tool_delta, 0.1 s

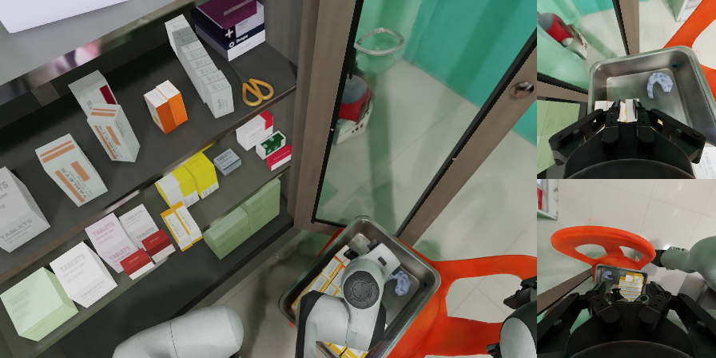R 394 696 113, -1 100 0, -57 -1 -82, 85. L 264 1050 328, 26 87 42, 64 17 -75, 26. Camera 1164, 0 87 50, 100 0 0

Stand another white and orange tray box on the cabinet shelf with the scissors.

R500500500500500500500 L495512499493498496499
